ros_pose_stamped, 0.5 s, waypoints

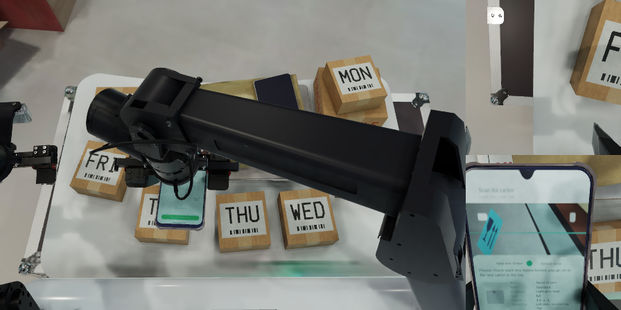R 217 78 157, 15 1 -99, -3 -100 -2, 74. L 236 354 119, 18 2 -98, 9 -100 0, 88. Camera 3 -1 704, 42 0 -91, 0 -100 0
right_pose: {position: {x: 0.2170, y: 0.0775, z: 0.1567}, orientation: {x: -0.997, y: 0.018, z: -0.076, w: 0.007}}
right_gripper: {position: 0.0743}
left_pose: {position: {x: 0.2359, y: 0.3543, z: 0.1189}, orientation: {x: -0.995, y: -0.043, z: -0.091, w: 0.005}}
left_gripper: {position: 0.0878}

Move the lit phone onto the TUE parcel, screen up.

right_pose: {position: {x: 0.1812, y: 0.1259, z: 0.0790}, orientation: {x: -0.996, y: 0.037, z: -0.086, w: 0.002}}
right_gripper: {position: 0.0600}
left_pose: {position: {x: 0.2354, y: 0.3542, z: 0.1192}, orientation: {x: -0.995, y: -0.043, z: -0.090, w: 0.005}}
